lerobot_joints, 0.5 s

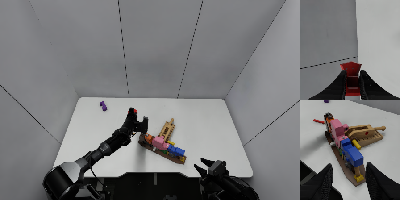R joints 28 13 -16 16 36 -18, 133 -197 214, 71 55 -45, 61 -79 -1, 38. L joints -37 80 -56 62 29 14, 371 126 256, 83 -14 -54, -54 5 -84, 14. Camera -101 59 970, 63 -2 -77, 0 -100 2
{"right_j1.pos": 28.0, "right_j2.pos": 13.3, "right_j3.pos": -15.6, "right_j4.pos": 15.9, "right_j5.pos": 35.9, "right_j6.pos": -18.1, "right_grip.pos": 38, "left_j1.pos": -37.4, "left_j2.pos": 79.8, "left_j3.pos": -55.7, "left_j4.pos": 61.7, "left_j5.pos": 29.5, "left_j6.pos": 14.2, "left_grip.pos": 14}

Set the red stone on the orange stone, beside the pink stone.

{"right_j1.pos": 28.0, "right_j2.pos": 13.3, "right_j3.pos": -15.6, "right_j4.pos": 15.9, "right_j5.pos": 35.9, "right_j6.pos": -18.1, "right_grip.pos": 39, "left_j1.pos": -43.9, "left_j2.pos": 67.1, "left_j3.pos": -42.1, "left_j4.pos": 68.6, "left_j5.pos": 28.8, "left_j6.pos": 28.8, "left_grip.pos": 0}
